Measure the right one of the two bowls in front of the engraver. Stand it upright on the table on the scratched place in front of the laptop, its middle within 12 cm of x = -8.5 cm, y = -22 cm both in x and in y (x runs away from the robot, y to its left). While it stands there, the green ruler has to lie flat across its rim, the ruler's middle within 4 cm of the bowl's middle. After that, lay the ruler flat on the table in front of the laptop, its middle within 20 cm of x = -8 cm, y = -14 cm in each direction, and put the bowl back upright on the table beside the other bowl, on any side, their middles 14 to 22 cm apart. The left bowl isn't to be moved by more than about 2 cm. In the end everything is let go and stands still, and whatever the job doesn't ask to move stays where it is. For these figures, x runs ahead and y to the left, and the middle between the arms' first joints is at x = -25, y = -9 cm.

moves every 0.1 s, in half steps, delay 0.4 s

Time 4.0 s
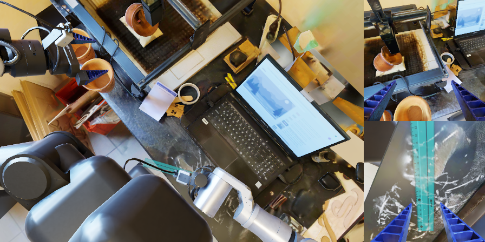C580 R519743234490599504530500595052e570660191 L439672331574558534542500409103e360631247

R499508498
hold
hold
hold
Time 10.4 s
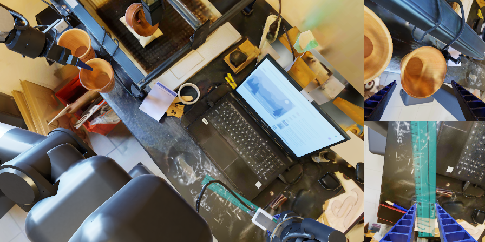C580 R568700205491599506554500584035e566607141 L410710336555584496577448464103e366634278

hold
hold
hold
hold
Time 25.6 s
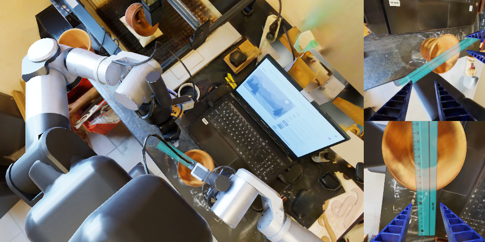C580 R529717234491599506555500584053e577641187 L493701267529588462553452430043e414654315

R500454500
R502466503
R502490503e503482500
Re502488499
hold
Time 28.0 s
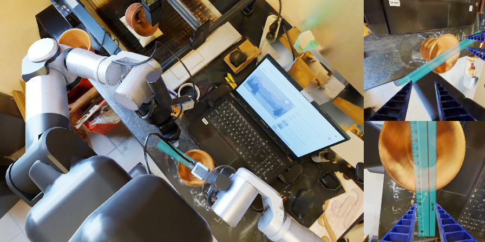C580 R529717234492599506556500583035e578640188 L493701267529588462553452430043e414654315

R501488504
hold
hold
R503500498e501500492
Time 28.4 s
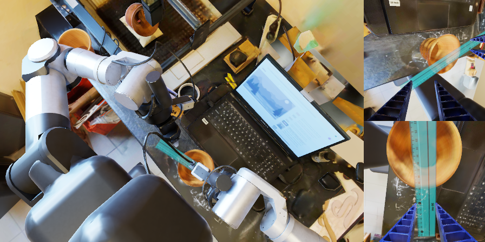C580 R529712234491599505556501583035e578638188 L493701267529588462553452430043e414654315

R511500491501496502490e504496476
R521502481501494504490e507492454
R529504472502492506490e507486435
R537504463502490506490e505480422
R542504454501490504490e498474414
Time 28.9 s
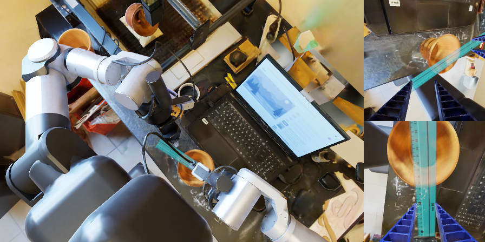C580 R529712234492599506556500583035e578637188 L493701267529588462553452430043e414654315

R545502447500488503490e493466411
R546500443501486502490e485458410
R545498441502486499490e479452412
R543496438500486497490e473448422
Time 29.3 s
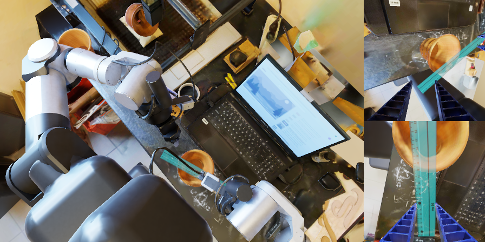C580 R537712227487599506549501587035e579633173 L493701267529588462553452430043e414654315

R540492440500486497490e469446432
R535492447499486496490e469450445
R528492455498488494490e473458460
R519492467499490496490e478466472
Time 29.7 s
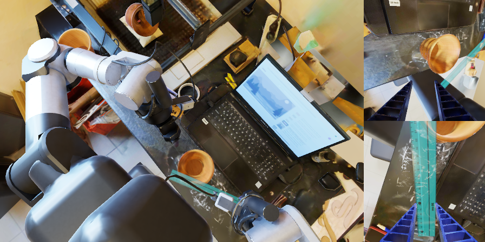C580 R546712215487599505539500592035e576624155 L493701267529588462553452430043e414654315

R511496481500494497490e486478483
R502498493e495492494
hold
hold
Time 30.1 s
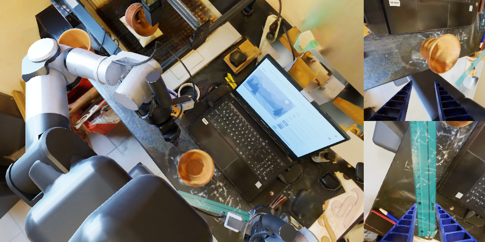C580 R553710205490599503530500595035e570615145 L493701267529588462553452430043e414654315

hold
hold
R502508499e500504500
R508528497500508500490e503512500
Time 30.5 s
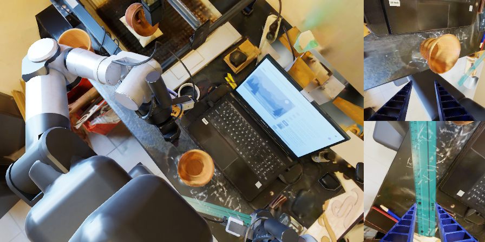C580 R554710203490599503529500596035e569612143 L493701267529588462553452430043e414654315

R511554491500518500490e506522501
R508576478500522500490e507530499
R501588466500522500490e505536496
R491592456497522502490e503540495
R481590451498520504490e502540496
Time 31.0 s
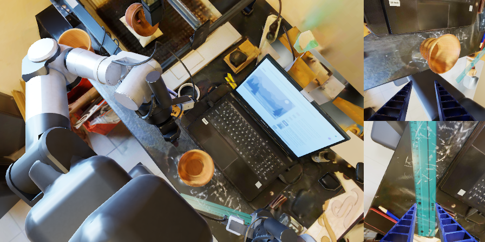C580 R556714203492600504532499595035e569614143 L493701267529588462553452430043e414654315

R475578453498518504490e501534494
R472560456497512505490e499528496
R480538472498506504490e499518496
R492516486e499508498
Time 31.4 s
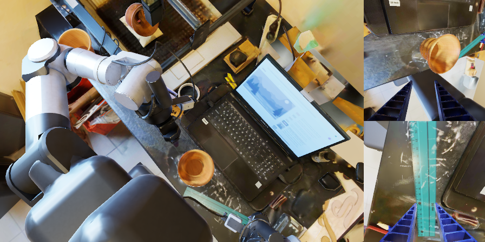C580 R556731197493600506547498588035e570621142 L493701267529588462553452430043e414654315

R496504498
hold
hold
hold
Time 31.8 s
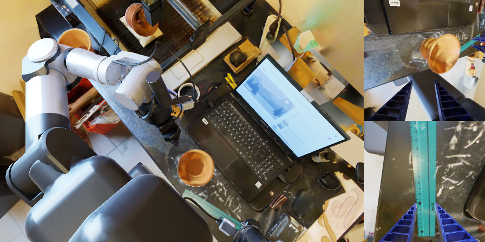C580 R553741190492599506553500585035e570626141 L493701267529588462553452430043e414654315

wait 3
R500510497
R500518497
R499516498
R500514500
R500510500
R500508500
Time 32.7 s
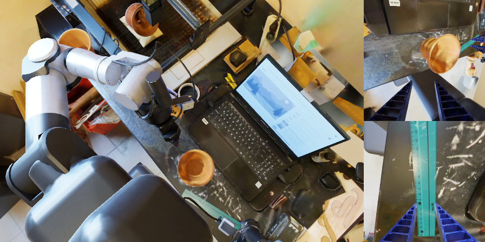C580 R552743190491599506553500585035e570627141 L493701267529588462553452430043e414654315

R500506500500500500517
R500502500500500500517
R500500500500500500514
hold
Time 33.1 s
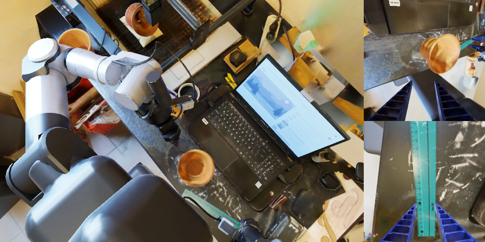C580 R552745190491599506553500585035e570629142 L493701267529588462553452430043e414654315

hold
hold
hold
R500482500
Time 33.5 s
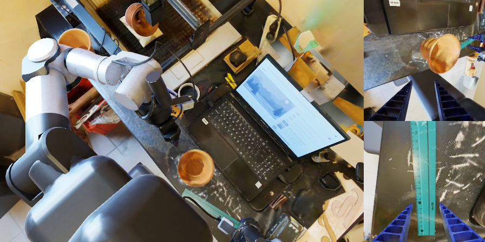C580 R552746190491599506553500585051e570630142 L493701267529588462553452430043e414654315

R500466500
R502458503
R501456504
R502472503
R502490503
hold
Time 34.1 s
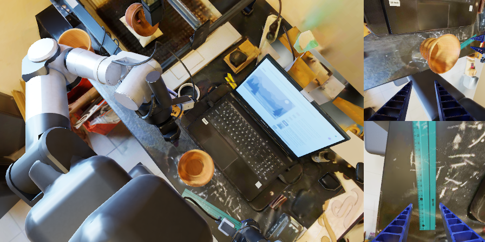C580 R552742190491599505554500584051e570626141 L493701267529588462553452430043e414654315

hold
R507490505502500499517 L506510495
R512480508502500499517 L511518488
R513478510500500500509 L514518486
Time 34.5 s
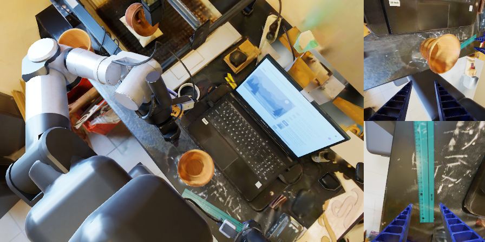C580 R552737190491599505553500585051e569622140 L493701267529588462553452430043e415654315

R512480511 L516516488
R513482510 L514516489
R513484507 L511514488
R511486504 L511510491
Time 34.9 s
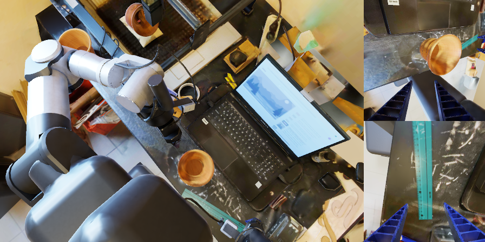C580 R553735190491599505554500584067e569620140 L494704266529588462553452430043e416656314

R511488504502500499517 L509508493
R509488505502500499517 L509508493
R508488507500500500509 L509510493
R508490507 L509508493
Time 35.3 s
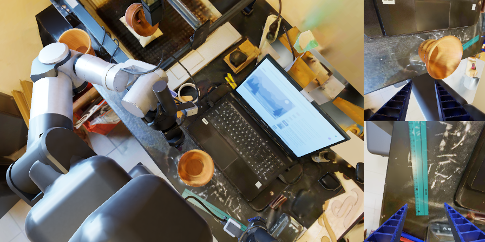C580 R555732192491599505553500584067e568618140 L496707264529588462553452430043e418658313

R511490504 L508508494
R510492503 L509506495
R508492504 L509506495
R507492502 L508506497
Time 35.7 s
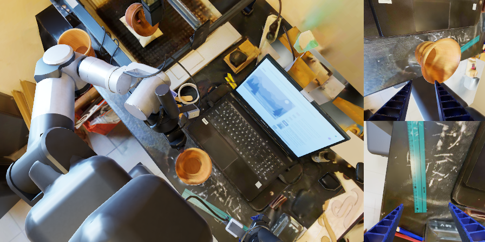C580 R556729193491599506553500585084e568616140 L498709263529588462553452430043e420660313

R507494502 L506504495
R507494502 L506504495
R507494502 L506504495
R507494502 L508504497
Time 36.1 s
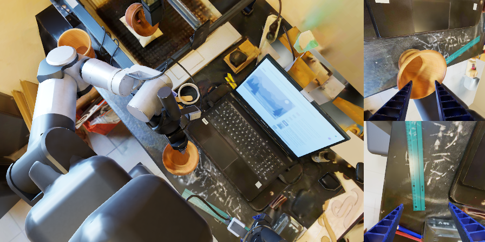C580 R557728193491599506553500584084e568615140 L499710262529588462553452430043e421661313

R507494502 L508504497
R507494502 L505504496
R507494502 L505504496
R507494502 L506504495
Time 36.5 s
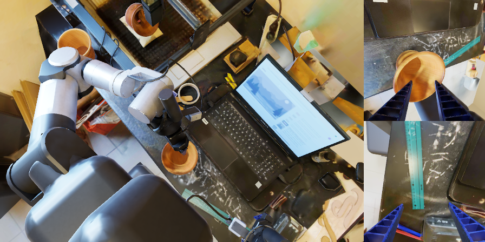C580 R557727194491599506553500585084e568614140 L499711261529588462553452430043e422662312

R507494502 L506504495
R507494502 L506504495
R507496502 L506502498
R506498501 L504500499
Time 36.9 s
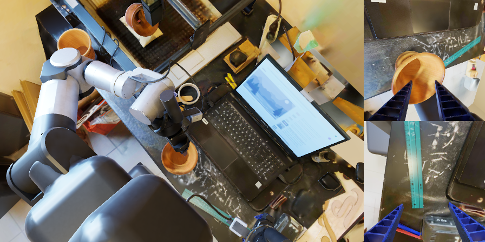C580 R558726194491599506553500585084e567614140 L500712261529588462553452430043e422663312

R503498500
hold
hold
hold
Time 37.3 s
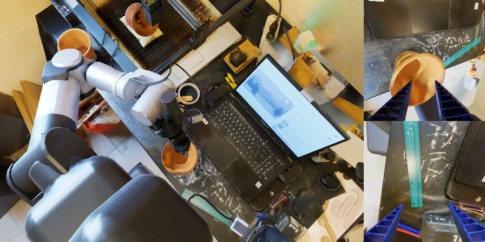C580 R559725194491599506553500585084e567613140 L501713260529588462553452430043e423663312

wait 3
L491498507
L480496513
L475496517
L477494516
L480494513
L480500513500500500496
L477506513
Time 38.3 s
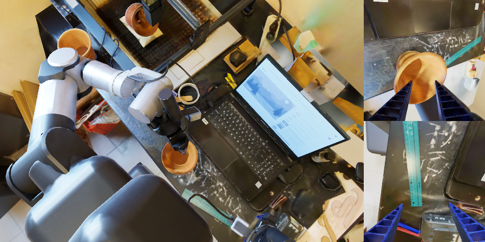C580 R559725194491599506553500584084e567613140 L499712262529588462553452430043e420662312

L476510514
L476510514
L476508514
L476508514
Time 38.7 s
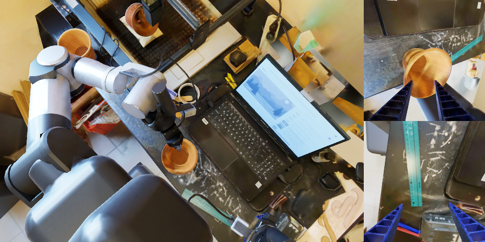C580 R559725194491599506553500585084e567613140 L495712265529588462552452430042e415660312

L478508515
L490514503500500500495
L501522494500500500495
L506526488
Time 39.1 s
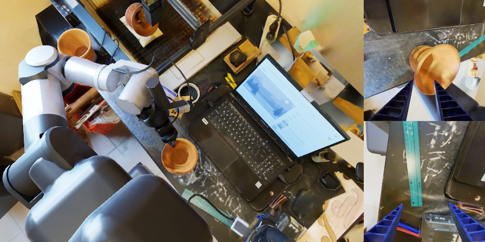C580 R559725194491599506553500585084e567613140 L490714268529588462552452430040e409658311

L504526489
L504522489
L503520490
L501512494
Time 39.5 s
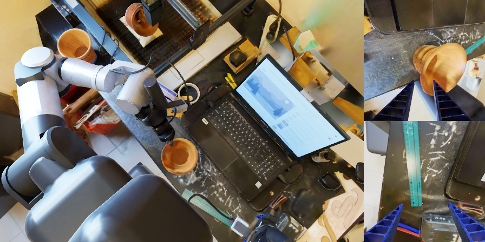C580 R559725194491599506553500585084e567613140 L489717268530588462552452430036e407658310

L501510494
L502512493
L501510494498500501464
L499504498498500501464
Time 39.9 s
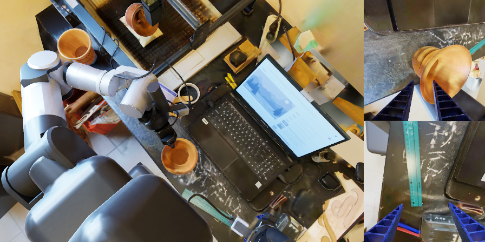C580 R559725194491599506553500585084e567613140 L490722267529588462552452430036e408662309

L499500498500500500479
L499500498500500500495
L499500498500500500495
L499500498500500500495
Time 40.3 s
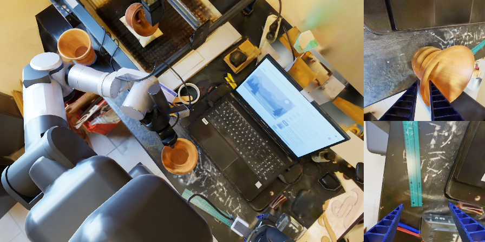C580 R559725194491599506553500585084e567613140 L490723266529588461552452430014e408663308

L497488500
L497476502
L497474502
L498474504
L497470502
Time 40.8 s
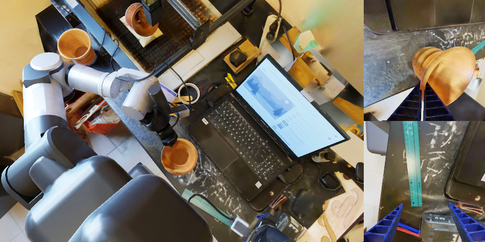C580 R559725194491599506553500585084e567613140 L490723266529588462552452430006e408663308

L500474503
L500486500
L499494498
L499496498
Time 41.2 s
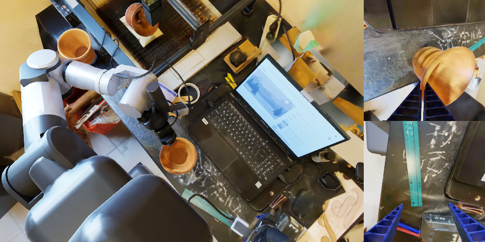C580 R559725194491599506553500585084e567613140 L490719266529588461553452430006e408660310

hold
hold
hold
hold
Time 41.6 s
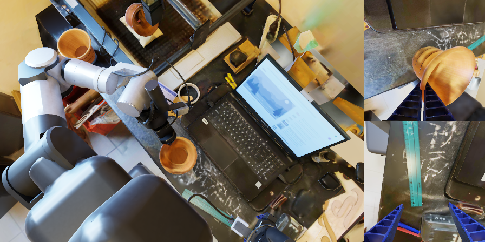C580 R559725194491599506553500585084e567613140 L490716267529588462552452430006e408659310

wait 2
L498498501e499502498
L500496503499500498495e494508492
L499494506496498495495e486518486
L497492510495496494495e476526476
L491492517495494494495e469532468
L486492524495492494495e463534460
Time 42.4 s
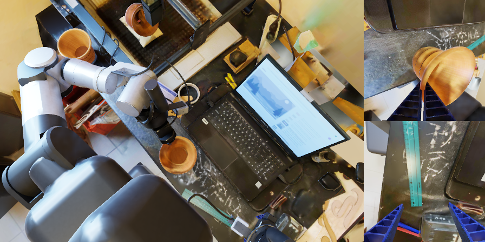C580 R559725194491599506553500585084e567613140 L489716267529588462552452430006e407659310

L475492533495488494495e457534452
L466494540496486495495e451532445
L452500546498484497495e449528439
L440504547497480500495e444522432
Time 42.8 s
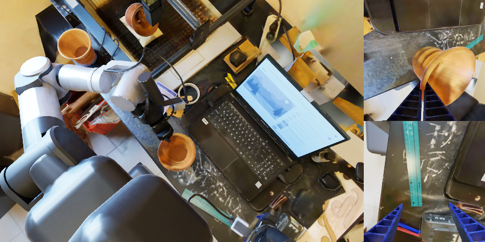C580 R559725194491599506553500585084e567613140 L488714270534585460551448432006e402664305

L426506548498478501495e443514428
L415508544500480503495e446508425
L409510539501480507495e450502427
L408508532502480509495e456496432
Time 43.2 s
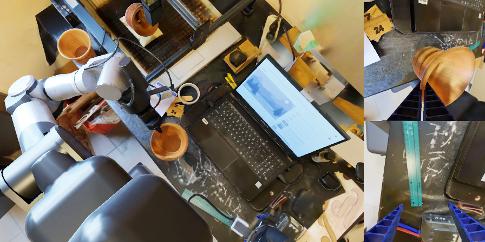C580 R559725194491599506553500585084e567613140 L480713278540583462556445438006e393670293

L412506524502482509495e461492439
L423504515501486507495e469490448
L441502509501490507495e477490462
L464502503499492506495e488494479
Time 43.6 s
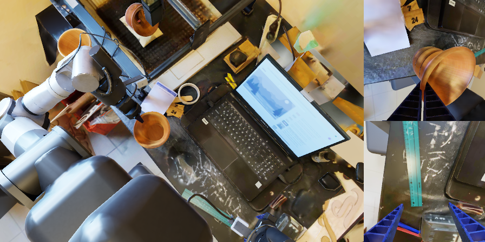C580 R559725195491599506553500585084e567613140 L462714288543585469565447446006e382672279

L486502498e495498491
L498500497
hold
hold
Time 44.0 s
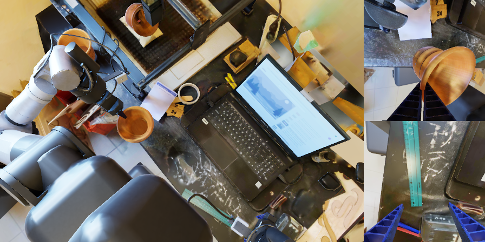C580 R559725195491599506553500585084e567613140 L448715291541588474573452451006e376670270

hold
L494502499497500500495e496494501
L483506501492500499495e484478502
L467510511486498498495e472456507
L452512520482494497495e465436510
L441512534482488497495e463420514
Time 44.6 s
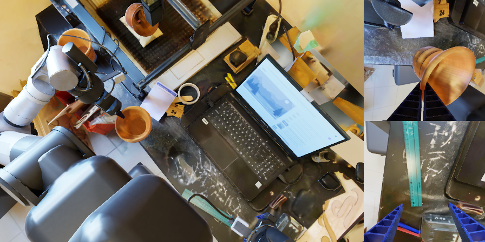C580 R559725195491599506553500585084e567613140 L447715291540588474573452452006e375669269

L427514553484480500495e467408519
L418512573490474500495e476404524
L408514591500470503495e486404527
L404512604509468508495e495410529
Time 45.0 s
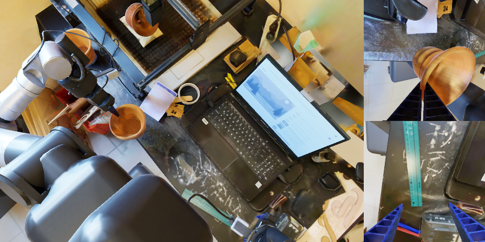C580 R559725195491599506553500585084e567613140 L441716293544583466572445458006e370659271

L403510606513470513495e505422532
L409506598516476513495e509436531
L424504578514484512495e510454525
L450502547509490508495e508474517
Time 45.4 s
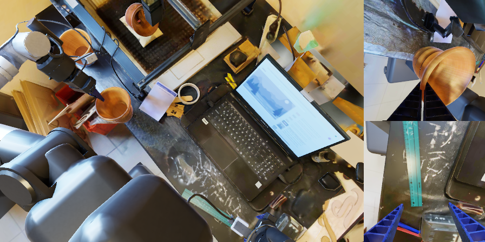C580 R559725195491599506553500585084e567613140 L425717310551581472577442473006e366640276

L477500519504496505495e502490506
L492500503
hold
hold
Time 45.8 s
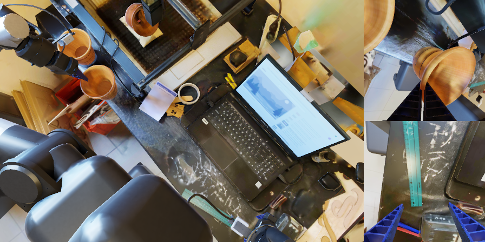C580 R559725195491599506553500585084e567613140 L410718327548586487584450479006e367628281

hold
L499508508
L501516517
L505518522
L504514518
L502510509
